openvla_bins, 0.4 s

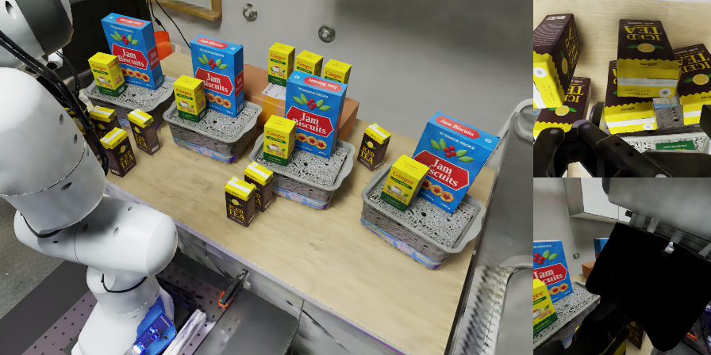R -508 -175 1001, 16 39 91, -86 -39 32, 88. Camera 790, 2 -68 -73

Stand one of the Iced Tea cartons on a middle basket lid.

128 130 129 128 129 128 254
